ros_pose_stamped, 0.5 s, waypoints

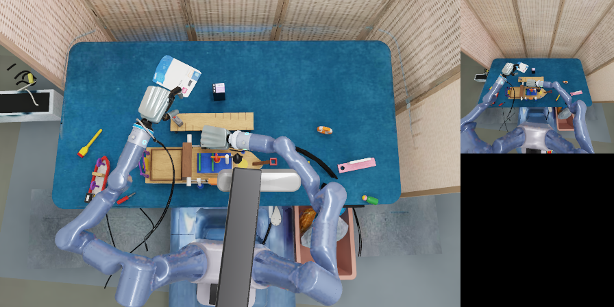R 422 83 122, -11 -1 -99, -6 100 0, 11, tips -31 87 128, -29 123 128, -28 83 92, -42 84 79, -72 98 93. L 501 197 332, 18 -65 -74, 87 -24 42, 37, tips 17 78 125, 15 137 127, 15 85 84, 29 85 71, 58 99 87. Camera 167 9 1422, 17 1 -99, 6 -100 0
right_pose: {position: {x: 0.4221, y: 0.0834, z: 0.1220}, orientation: {x: 0.029, y: -0.998, z: 0.003, w: 0.057}}
right_gripper: {position: 0.0111}
right_thumb: {thumb_x: -0.0313, thumb_y: 0.0874, thumb_z: 0.1277}
right_index: {index_x: -0.0291, index_y: 0.1230, index_z: 0.1283}
right_middle: {middle_x: -0.0278, middle_y: 0.0834, middle_z: 0.0920}
right_ring: {ring_x: -0.0419, ring_y: 0.0840, ring_z: 0.0785}
right_little: {little_x: -0.0717, little_y: 0.0975, little_z: 0.0926}
left_pose: {position: {x: 0.5009, y: 0.1968, z: 0.3315}, orientation: {x: 0.780, y: 0.512, z: -0.108, w: 0.343}}
left_gripper: {position: 0.0374}
left_thumb: {thumb_x: 0.0174, thumb_y: 0.0781, thumb_z: 0.1252}
left_index: {index_x: 0.0149, index_y: 0.1371, index_z: 0.1273}
left_middle: {middle_x: 0.0150, middle_y: 0.0851, middle_z: 0.0844}
left_ring: {ring_x: 0.0291, ring_y: 0.0850, ring_z: 0.0709}
left_little: {little_x: 0.0578, little_y: 0.0989, little_z: 0.0873}

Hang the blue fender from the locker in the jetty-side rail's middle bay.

right_pose: {position: {x: 0.4219, y: 0.0856, z: 0.1212}, orientation: {x: 0.030, y: -0.998, z: 0.002, w: 0.060}}
right_gripper: {position: 0.0000}
right_thumb: {thumb_x: -0.0313, thumb_y: 0.0872, thumb_z: 0.1279}
right_index: {index_x: -0.0291, index_y: 0.1229, index_z: 0.1283}
right_little: {little_x: -0.0716, little_y: 0.0975, little_z: 0.0925}
left_pose: {position: {x: 0.5009, y: 0.1967, z: 0.3316}, orientation: {x: 0.780, y: 0.513, z: -0.107, w: 0.343}}
left_gripper: {position: 0.0448}
left_thumb: {thumb_x: 0.0172, thumb_y: 0.0789, thumb_z: 0.1248}
left_index: {index_x: 0.0149, index_y: 0.1369, index_z: 0.1273}
